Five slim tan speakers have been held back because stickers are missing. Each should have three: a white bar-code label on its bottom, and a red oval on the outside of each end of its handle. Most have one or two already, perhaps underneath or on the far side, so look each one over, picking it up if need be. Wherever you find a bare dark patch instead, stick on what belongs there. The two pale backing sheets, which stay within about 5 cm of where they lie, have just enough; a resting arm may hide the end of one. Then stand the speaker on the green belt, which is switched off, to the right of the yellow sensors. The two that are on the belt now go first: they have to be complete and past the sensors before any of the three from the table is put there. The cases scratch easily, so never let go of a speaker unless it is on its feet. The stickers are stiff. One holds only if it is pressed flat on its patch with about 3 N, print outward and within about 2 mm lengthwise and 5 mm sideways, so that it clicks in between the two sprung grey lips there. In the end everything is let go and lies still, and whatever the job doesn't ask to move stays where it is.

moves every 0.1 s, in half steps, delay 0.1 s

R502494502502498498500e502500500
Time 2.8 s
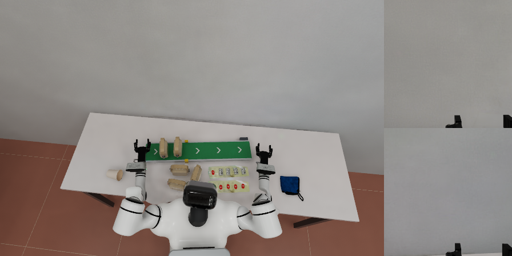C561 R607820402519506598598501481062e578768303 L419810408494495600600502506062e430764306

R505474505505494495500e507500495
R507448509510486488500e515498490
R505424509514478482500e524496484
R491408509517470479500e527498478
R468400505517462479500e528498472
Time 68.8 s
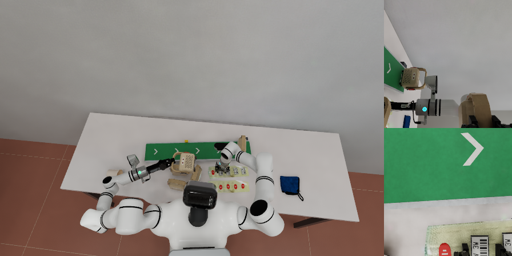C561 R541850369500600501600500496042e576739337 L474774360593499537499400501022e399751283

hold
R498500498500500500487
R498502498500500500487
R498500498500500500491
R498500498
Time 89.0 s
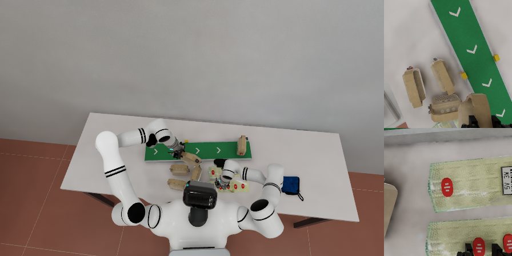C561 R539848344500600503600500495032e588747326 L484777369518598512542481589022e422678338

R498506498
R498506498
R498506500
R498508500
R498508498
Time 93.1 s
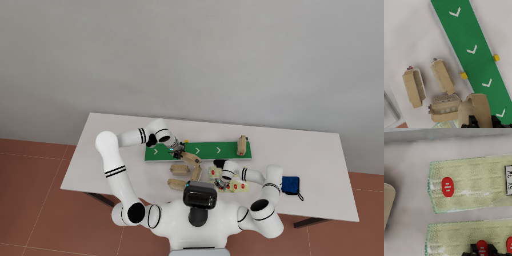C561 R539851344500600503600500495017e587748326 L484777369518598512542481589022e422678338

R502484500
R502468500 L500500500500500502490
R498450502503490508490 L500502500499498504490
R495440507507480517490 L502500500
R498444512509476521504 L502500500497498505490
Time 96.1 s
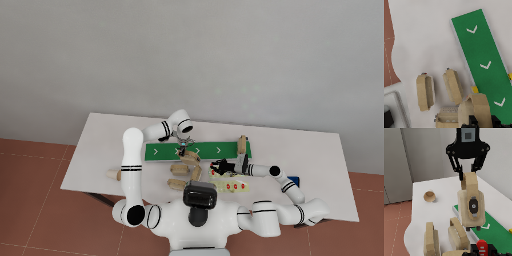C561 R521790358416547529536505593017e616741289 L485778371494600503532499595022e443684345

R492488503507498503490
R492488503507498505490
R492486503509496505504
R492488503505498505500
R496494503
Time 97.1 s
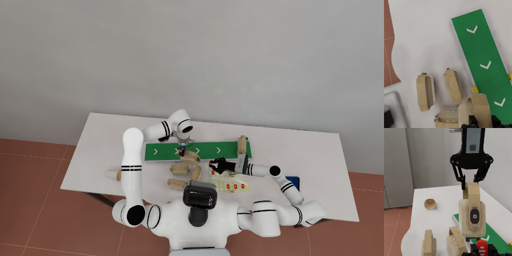C561 R519787359414541530533500594017e614744288 L485778371494600503532499595022e443684345

hold
R500500500500500500504
hold
R500500500500500500490
hold
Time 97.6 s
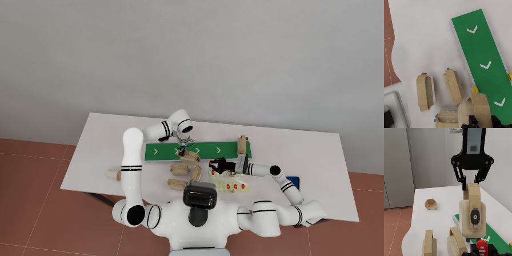C561 R519787359414541530532500595017e614744288 L485778371494600503532499595022e443684345

R500500500500500500504
R496496503
R490494503500500500490
R488492504
R488494502502498500504
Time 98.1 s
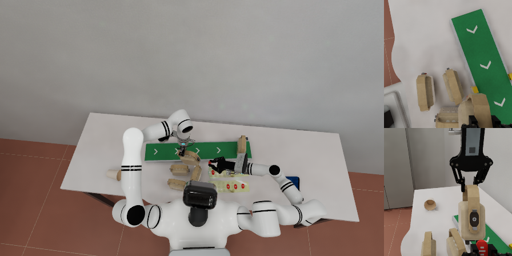C561 R518786360414541530533500594017e614744289 L485778371494600503532499595022e443684345

R488494504
R490494503500500500490
R488494502
R488494502500500498504
R488494502
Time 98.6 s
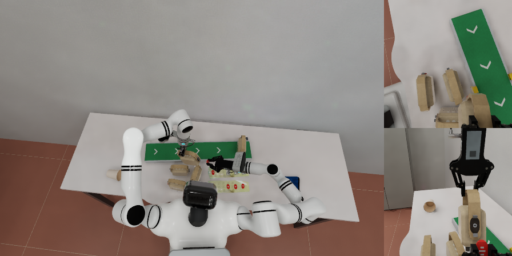C561 R516785361414541530533500594017e614743291 L485778371494600503532499595022e443684345

R488494504502498500490
R488494504
R488494504500500500504
R488496504
R486496502502498498490
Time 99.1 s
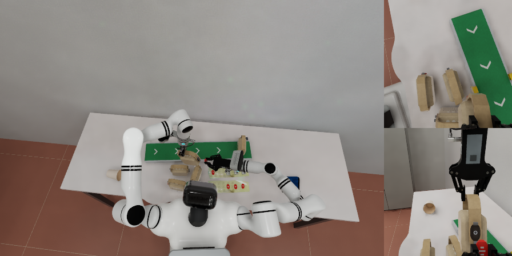C561 R513783362414541530533500594017e614743294 L485778371494600503532499595022e443684345

R488496504
R488494504502498500504
R488498504
R488498502500500500490
R486500502
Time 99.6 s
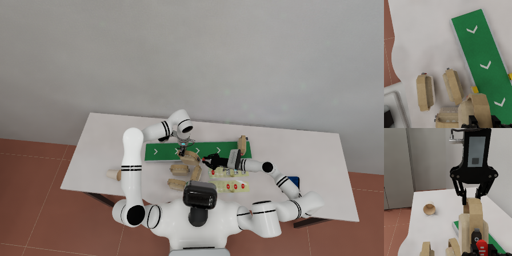C561 R510782363414541530532499595017e613742296 L485778371494600503532499595022e443684345

R484500502500500500504
R486500504
R488500502500498500490
R490504501
R492506503500500500504
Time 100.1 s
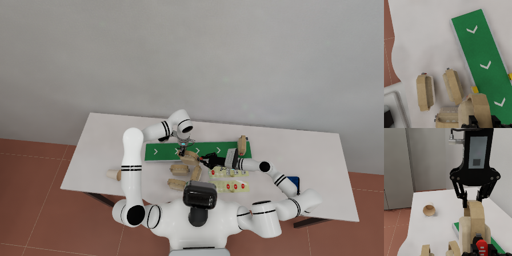C561 R507782364414541529532500595017e612743299 L485778371494600503532499595022e443684345

R492504501
R492504501500500500490
R492502501
R494502501500500500504
R496504503
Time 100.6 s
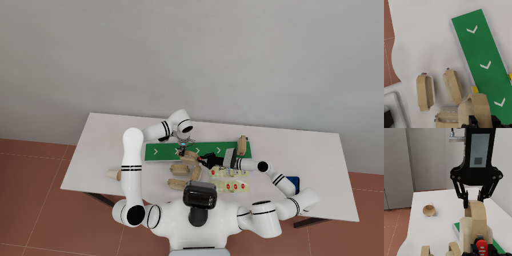C561 R506783364414541529532499595017e612743300 L485778371494600503532499595022e443684345

R494504501500500500490
R494504501
R494502501500500500504
R496502501
R496502503500500500490
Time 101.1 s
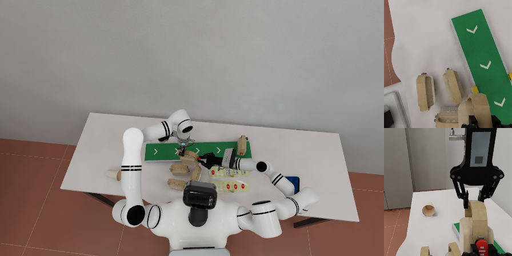C561 R505784365414541530532499595017e611744301 L485778371494600503532499595022e443684345

R494504501
R494504501500500500504
R494502501
R496502501500500500490
R496504501
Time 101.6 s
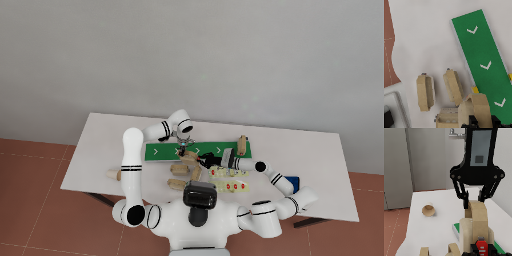C561 R504784365414541530532499595017e611744302 L485778371494600503532499595022e443684345

R494504501500500500504
R500500500
R500500500500500500490 L504500497
L504500497
R500500500500500500504
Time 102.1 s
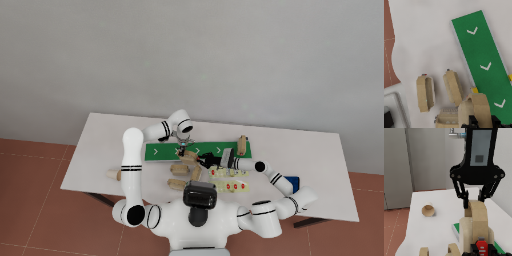C561 R503784365414541530532499595017e610744302 L485778371493600503532499595022e443684345

hold
R500500500500500500514
R500500500500500500511
R500500500500500500507
hold
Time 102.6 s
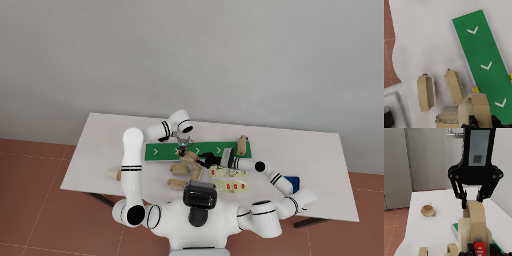C561 R503784366414541530533499595026e611744302 L485778371493600503532499595022e443684345

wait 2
R505496495
R513492492
R534494487
R549500487 L490500501
R543504488 L492500503
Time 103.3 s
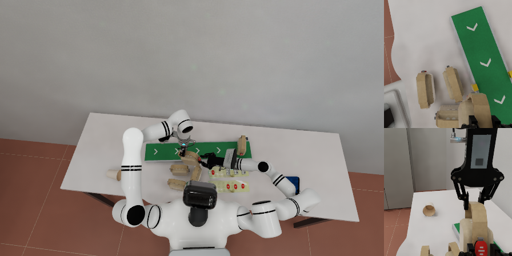C561 R507783364414541529532498595027e612743299 L486778371495600503532499595022e443684345

R535508491 L494500503
R531510491
R529512494
R523510495
R520508497
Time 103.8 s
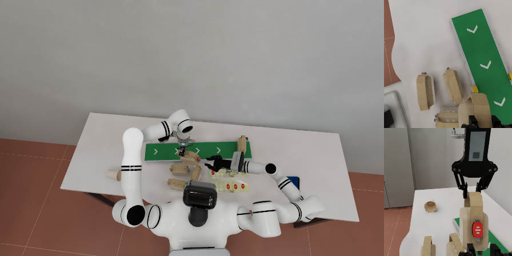C561 R515784361414541529532499595027e614743292 L485778371494600503532499595022e443684345

R516508498
R516506498
R516506498
R518506497
R514506500
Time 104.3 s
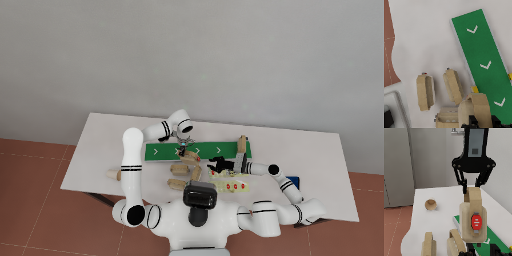C561 R518785360414541529532499595027e614743290 L485778371494600503532499595022e443684345

R508504501
R504502501
hold
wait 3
R505500503496502499520 L505502503500504500490
R509502507489504496520 L507504505502510500490
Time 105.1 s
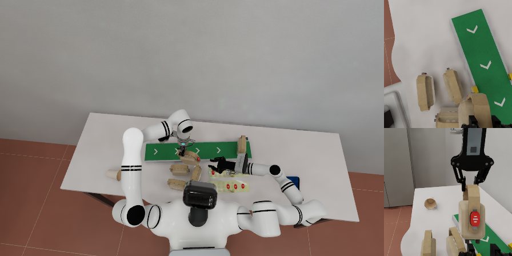C561 R520786360414542530533501594034e615741290 L485778371494600503533499594022e444684345

R514502514480510491512 L514510512504520499490
R521504517476512485500 L519514517506528499490
R526502523475514483500 L524516523508530497490
R528504524473516484500 L526516523510532497490
R528502524473516482500 L525518521510534499490
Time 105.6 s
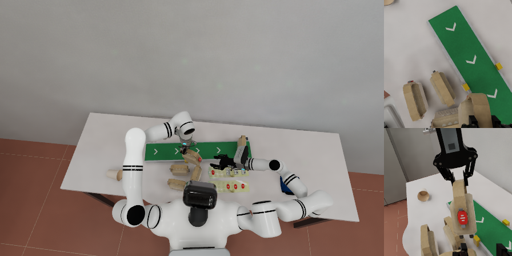C561 R524787363422555528544518588045e618732297 L489780376496599510553494585022e445686345

R528502524475516481500 L525518521508534501490
R526498525477518481500 L524518523508532501490
R525500521475520481500 L524518523510532501490
R525496519477520483500 L524518523510534501490
R525498519477520483500 L523520521508534503490
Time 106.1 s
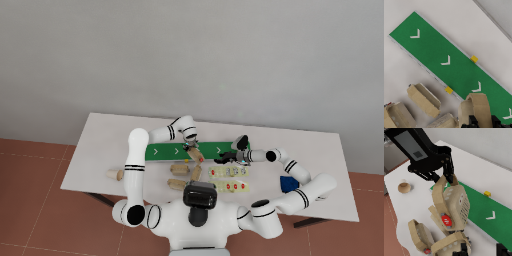C561 R531788368436573525563532570045e618716309 L495784382500598519577488563022e447688346

R527500518479522481500 L524520523510532503490
R525498521481524481500 L526518523510532503490
R525498521481524481500 L523518521511534504490
R526500523481524481500 L524518523511532504490
R524500523483524480500 L524518523511532504490e509528505
